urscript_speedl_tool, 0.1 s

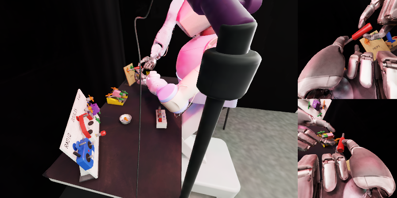R -82 374 1029, -72 8 -68, -15 -99 5, 17, tips -49 -76 197, -46 -102 197, -28 -75 101, -8 -76 93, 11 -84 84. L -99 391 982, -42 -51 75, -16 86 49, 33, tips -49 74 196, -47 116 195, -28 79 96, -7 80 91, 13 87 82. Camera 597, 0 55 83, 100 0 0

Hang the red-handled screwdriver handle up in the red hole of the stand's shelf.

speedl(in_tool([-0.038, -0.010, -0.040, 0.32, 0.34, -0.20]), a=5) # right
rq_move(229) # right
set_thumb([0.000, 0.000, 0.000]) # right
set_index([0.000, 0.000, 0.000]) # right
set_middle([0.000, 0.000, 0.000]) # right
set_ring([0.000, 0.000, 0.000]) # right
set_little([0.000, 0.000, 0.000]) # right
speedl(in_tool([-0.001, -0.011, -0.011, 0.00, 0.00, 0.00]), a=5) # left
rq_move(161) # left
set_thumb([0.000, 0.000, 0.000]) # left
set_index([0.000, 0.000, 0.000]) # left
set_middle([0.000, 0.000, 0.000]) # left
set_ring([0.000, 0.000, 0.000]) # left
set_little([0.000, 0.000, 0.000]) # left
